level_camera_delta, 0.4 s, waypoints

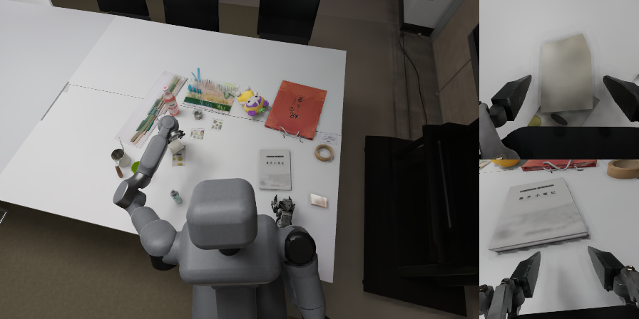R 193 1239 437, 11 53 84, 99 0 -14, 62. L -402 1241 767, -20 94 28, 81 0 59, 88. Camera 1278, -2 88 47, 100 2 0

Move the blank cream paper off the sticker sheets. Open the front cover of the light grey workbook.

R500500500500500500499 L500535502499499500500
